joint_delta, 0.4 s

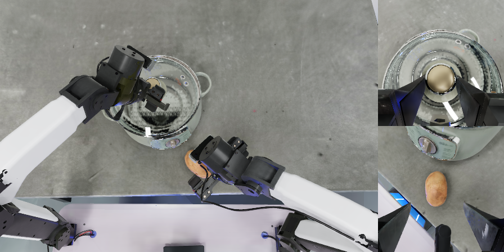R joints 57 67 47 -45 6 9, 166 -88 114, 29 29 -91, 71 -70 0, 87. L joints -37 91 79 -43 -2 0, 345 61 198, 47 -33 -82, -57 -82 0, 45. Camera -12 -36 913, 34 0 -94, 1 -100 0

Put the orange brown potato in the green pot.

R492514488527492484501 L495476501527489494455
